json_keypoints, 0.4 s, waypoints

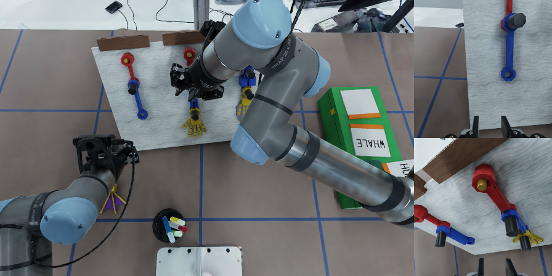R 513 31 278, 13 45 -88, -18 -87 -47, 33. L 412 223 155, 69 1 -72, 4 -100 3, 33. Camera 199 -14 797, 34 -2 -94, -1 -100 2
{"right": {"points": [497.5, -22.6, 383.9, 518.1, 54.0, 290.1, 508.8, 8.3, 265.5]}, "left": {"points": [329.1, 221.3, 242.0, 413.0, 195.9, 155.8, 410.7, 249.3, 154.5]}}

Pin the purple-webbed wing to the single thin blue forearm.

{"right": {"points": [483.4, -169.1, 341.7, 474.6, -116.8, 230.7, 474.9, -170.0, 219.0]}, "left": {"points": [246.3, 291.2, 199.6, 279.1, 254.0, 84.8, 280.5, 324.2, 83.9]}}
